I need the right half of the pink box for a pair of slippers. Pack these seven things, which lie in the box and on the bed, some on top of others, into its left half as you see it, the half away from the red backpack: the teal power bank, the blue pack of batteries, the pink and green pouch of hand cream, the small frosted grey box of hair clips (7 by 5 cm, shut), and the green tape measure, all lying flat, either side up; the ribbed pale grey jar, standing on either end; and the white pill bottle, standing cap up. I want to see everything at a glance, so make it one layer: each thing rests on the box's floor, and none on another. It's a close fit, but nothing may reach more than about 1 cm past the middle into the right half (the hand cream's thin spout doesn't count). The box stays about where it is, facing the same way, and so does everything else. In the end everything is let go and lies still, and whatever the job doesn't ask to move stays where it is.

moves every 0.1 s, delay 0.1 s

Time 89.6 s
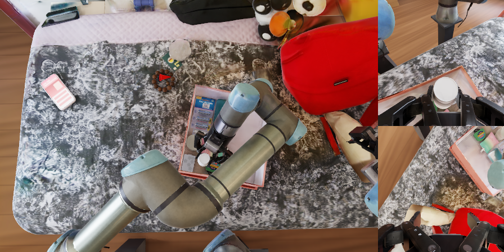C578 R615678269511599509438500579088 L511741269466580452418500558043

L495548495
L498515498
hold
hold
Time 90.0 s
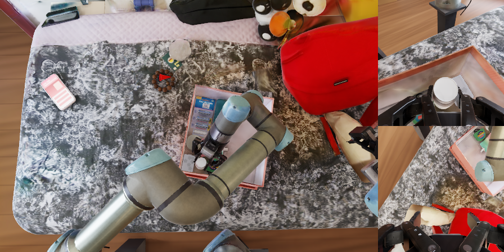C578 R615678269511599509438500579088 L510758268466580451418500558043

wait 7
L500503500
L499507500
L499509500
L500508500
L500507500
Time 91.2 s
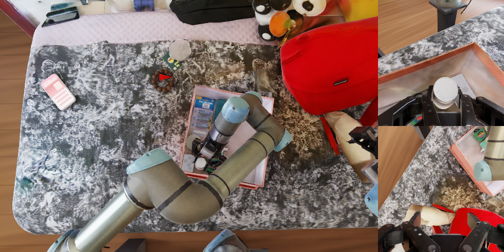C578 R615678269511599509438500579088 L509760267465580451418500558043

L500507500
L500507500
L500507500
L500507500
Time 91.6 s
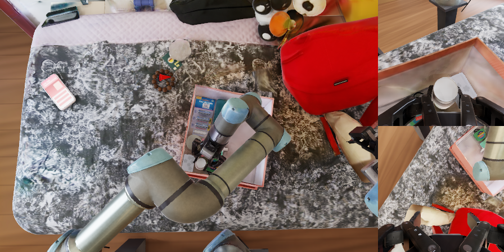C578 R615678269511599509438500579088 L509763267465580451418500558043

L500507500
L500505500500500500514
L500502500500500500512
L500500500500500500512
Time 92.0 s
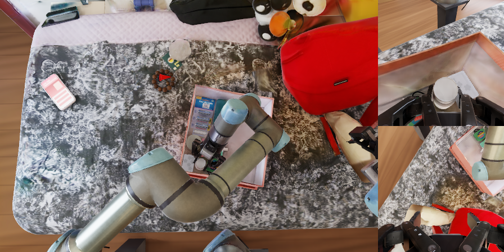C578 R615678269511599509438500579088 L509765267465580451418500558045

L500500500500500500507
hold
hold
hold
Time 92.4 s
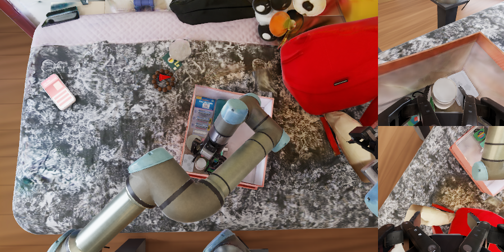C578 R615678269511599509438500579088 L509765267465580451418500558054

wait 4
L500483501
L500467501
L501449503
L501445504
L501439506
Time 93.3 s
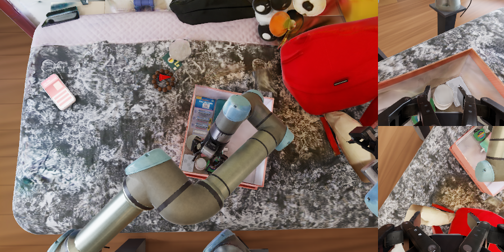C578 R615678269511599509438500579088 L510754268465580451418500558054

L500435507
L501440507
L500449506
L500471503
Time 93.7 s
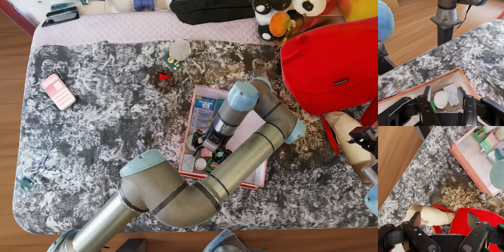C578 R615678269511599509438500579088 L510733270465580451418500558054

L499486502
L500498500
L500498500
L500498500
L499498501
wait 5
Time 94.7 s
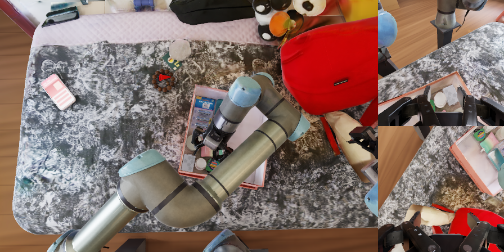C578 R615678269511599509438500579088 L510727270465580451418500558054

hold
L491495504501498500500
L467482516504493497500
L431465529509485495500
L396451535514477492500
L370444528518472492500
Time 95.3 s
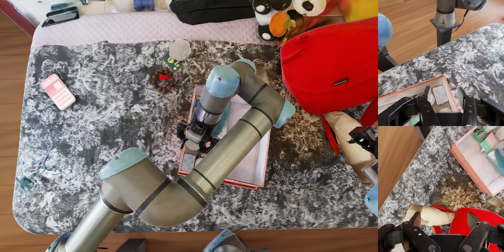C578 R615678269511599509438500579088 L495719277474585453412500548054

L358443513520470493500
L406464502513480496500
L412469490512481498500
L416474482512481498500
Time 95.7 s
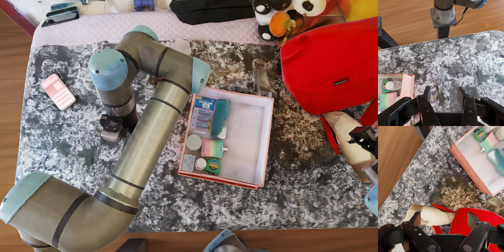C578 R615678269511599509438500579088 L453702283494594467402501519054

L400469473515477498500
L438481478510485499500
L473493489505493500500
L494499498
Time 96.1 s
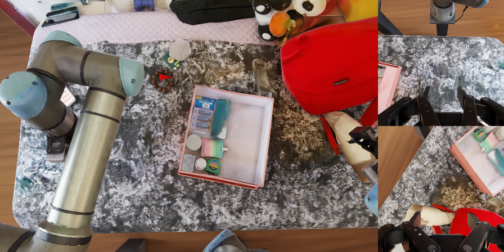C578 R615678269511599509438500579088 L425693276502598480400502497054

L500502500
hold
hold
hold
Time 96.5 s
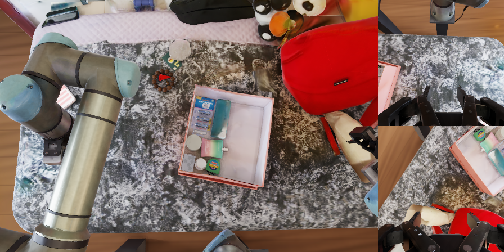C578 R615678269511599509438500579088 L424693275502598481400502496054

hold
hold
hold
hold
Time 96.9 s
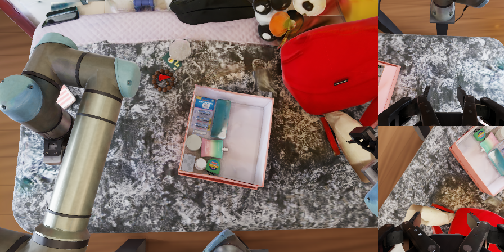C578 R615678269511599509438500579088 L424693275502598481400502496054

hold
hold
hold
hold
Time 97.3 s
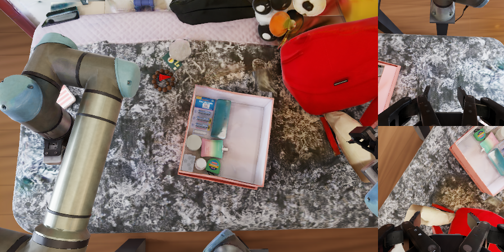C578 R615678269511599509438500579088 L424693275502598481400502496054

hold
hold
hold
hold
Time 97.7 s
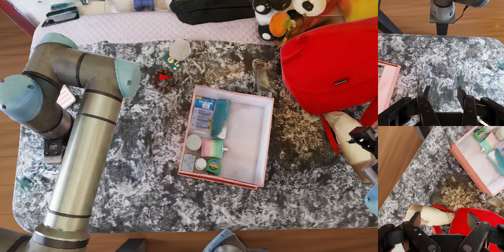C578 R615678269511599509438500579088 L424693275502598481400502496054

done
